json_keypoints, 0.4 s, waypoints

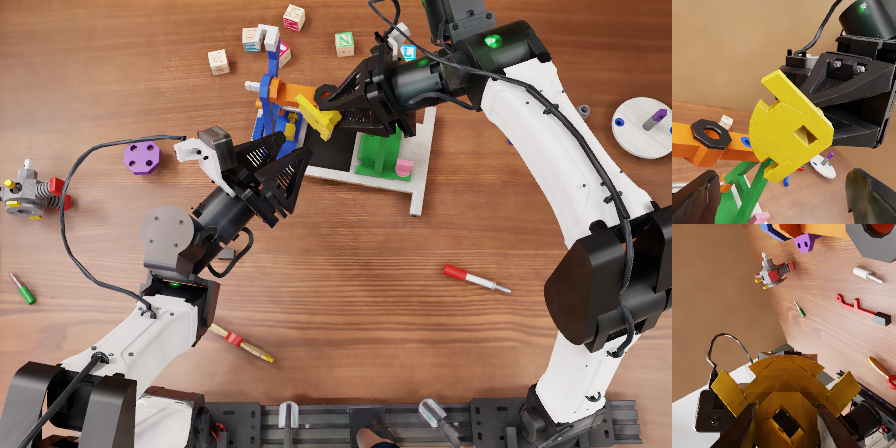R 379 39 255, -7 90 -44, -32 -44 -84, 28. L 340 95 238, 72 -69 9, -61 -57 55, 63. Camera 37 35 886, 30 0 -95, -1 -100 -1
{"right": {"points": [388.0, -68.8, 307.4, 387.1, 49.2, 274.8, 371.6, 28.1, 234.5]}, "left": {"points": [253.6, 177.8, 227.8, 313.9, 71.0, 261.0, 365.2, 118.5, 215.3]}}

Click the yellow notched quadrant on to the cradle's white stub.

{"right": {"points": [388.9, -70.8, 307.5, 386.3, 44.2, 269.3, 375.4, 28.9, 239.9]}, "left": {"points": [252.3, 179.0, 228.8, 312.5, 72.3, 262.5, 364.1, 119.8, 216.2]}}
